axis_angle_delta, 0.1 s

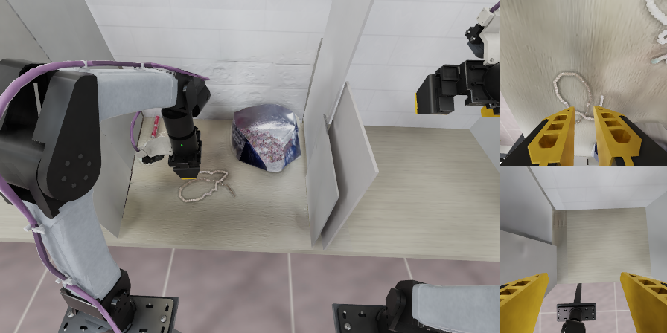R 277 -311 313, 49 -2 -87, -3 -100 1, 93. L 318 170 61, -3 1 -100, 99 11 -3, 21. Camera -70 17 583, 61 1 -79, 3 -100 2

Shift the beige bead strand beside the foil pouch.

right position: 0.0 0.0 0.0
left position: 0.6 0.3 -1.8; rotation: -0.37 -0.66 0.65 2.2; gripper: 2.2
